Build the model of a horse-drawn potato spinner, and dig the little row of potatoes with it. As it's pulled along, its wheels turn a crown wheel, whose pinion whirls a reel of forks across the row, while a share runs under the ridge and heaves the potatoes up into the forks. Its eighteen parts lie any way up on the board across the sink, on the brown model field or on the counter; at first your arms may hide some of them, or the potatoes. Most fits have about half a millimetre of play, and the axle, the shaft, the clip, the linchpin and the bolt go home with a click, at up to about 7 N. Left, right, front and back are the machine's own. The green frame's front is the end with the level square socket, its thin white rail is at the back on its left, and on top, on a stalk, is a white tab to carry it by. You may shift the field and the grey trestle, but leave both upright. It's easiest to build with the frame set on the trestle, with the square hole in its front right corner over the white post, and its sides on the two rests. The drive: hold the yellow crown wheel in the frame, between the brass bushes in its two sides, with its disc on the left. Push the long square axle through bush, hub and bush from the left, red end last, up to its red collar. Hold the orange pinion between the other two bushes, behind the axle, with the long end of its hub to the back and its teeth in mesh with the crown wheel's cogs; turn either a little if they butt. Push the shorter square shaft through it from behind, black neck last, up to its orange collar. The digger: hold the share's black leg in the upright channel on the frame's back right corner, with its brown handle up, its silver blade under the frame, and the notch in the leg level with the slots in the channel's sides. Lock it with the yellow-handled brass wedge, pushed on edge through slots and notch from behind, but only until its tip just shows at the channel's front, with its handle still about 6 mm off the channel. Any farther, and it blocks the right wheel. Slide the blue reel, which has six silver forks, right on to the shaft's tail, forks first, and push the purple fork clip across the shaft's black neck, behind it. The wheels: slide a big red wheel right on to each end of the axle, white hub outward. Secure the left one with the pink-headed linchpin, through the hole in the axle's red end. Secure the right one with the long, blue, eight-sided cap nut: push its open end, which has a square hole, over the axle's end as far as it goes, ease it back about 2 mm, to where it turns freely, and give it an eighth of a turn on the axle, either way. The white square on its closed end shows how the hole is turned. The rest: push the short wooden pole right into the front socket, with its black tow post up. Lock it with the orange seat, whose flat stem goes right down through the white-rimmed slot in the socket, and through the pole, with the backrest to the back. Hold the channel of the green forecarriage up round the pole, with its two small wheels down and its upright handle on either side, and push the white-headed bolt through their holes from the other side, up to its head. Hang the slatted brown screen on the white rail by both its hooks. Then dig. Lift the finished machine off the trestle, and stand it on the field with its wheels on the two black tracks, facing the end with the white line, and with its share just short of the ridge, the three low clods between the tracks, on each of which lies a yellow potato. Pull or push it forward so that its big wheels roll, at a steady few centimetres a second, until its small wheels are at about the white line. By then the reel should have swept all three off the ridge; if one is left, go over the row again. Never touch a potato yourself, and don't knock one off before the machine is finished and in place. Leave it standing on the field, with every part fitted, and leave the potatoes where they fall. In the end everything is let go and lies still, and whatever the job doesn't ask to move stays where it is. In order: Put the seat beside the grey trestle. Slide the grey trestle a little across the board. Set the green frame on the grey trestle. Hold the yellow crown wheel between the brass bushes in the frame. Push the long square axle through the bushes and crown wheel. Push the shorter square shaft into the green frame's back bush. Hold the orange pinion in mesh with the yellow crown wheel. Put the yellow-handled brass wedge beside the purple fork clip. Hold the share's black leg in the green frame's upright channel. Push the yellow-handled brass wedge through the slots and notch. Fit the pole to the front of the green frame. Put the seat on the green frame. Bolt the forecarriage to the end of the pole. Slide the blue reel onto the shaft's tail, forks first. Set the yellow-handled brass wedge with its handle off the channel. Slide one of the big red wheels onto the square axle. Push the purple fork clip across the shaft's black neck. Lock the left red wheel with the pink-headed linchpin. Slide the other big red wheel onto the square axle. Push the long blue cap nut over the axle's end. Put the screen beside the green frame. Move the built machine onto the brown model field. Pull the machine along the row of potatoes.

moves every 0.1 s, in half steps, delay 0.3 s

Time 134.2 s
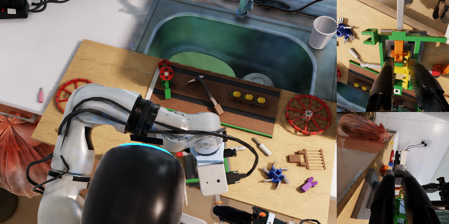C562 R525694295409517538481402498009e567660243 L524685316518598504402518489020e470632322

R500500500500500500492
R500500500
hold
hold
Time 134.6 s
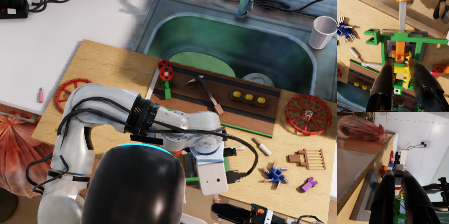C562 R524693296408516537482402499009e567661245 L524684316518598504402518489020e470632322

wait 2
R500498502
R501496504499498496492
R499496506
R498494511
R498494512502500500492
